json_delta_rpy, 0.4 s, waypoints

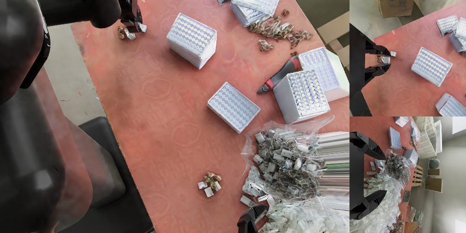R 367 -339 188, 79 21 -57, 25 -97 0, 94. L 294 315 76, 15 -5 -99, -46 -88 -2, 23. Camera 167 -207 952, 12 24 -96, 90 -44 0

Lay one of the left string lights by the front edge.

{"left": {"position": {"x": -69.8, "y": -12.9, "z": 11.3}, "rotation": {"roll": 3.9, "pitch": -2.4, "yaw": -13.5}, "grip": 0.17}}
